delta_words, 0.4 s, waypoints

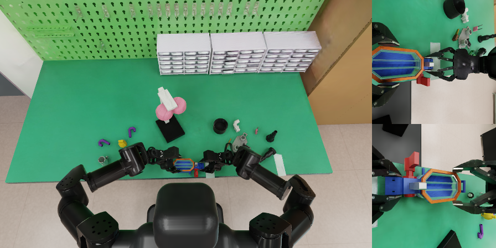R 83 1224 352, -67 74 -2, -2 0 100, 32. L -36 1172 349, 68 73 1, 3 -1 -100, 67. Camera 1248, 0 89 45, 100 0 0

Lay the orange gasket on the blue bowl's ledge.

R away 1 tipaway 0 close 13 L left 1 down 3 ccw 1 tipright 1 close 12
